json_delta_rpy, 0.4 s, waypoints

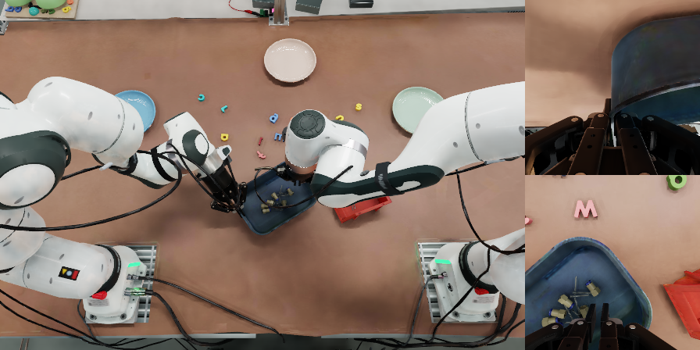R 247 -36 110, -2 -3 -100, -16 -99 3, 11. L 163 139 59, -60 -46 -66, 50 -86 14, 5. Camera -50 57 1034, 33 1 -94, -1 -100 -2

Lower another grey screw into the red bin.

{"right": {"position": {"x": 12.0, "y": 37.9, "z": -18.3}, "rotation": {"roll": 1.2, "pitch": -1.0, "yaw": -4.9}, "grip": 0.13}, "left": {"position": {"x": 0.3, "y": -0.1, "z": -0.2}, "grip": 0.00}}
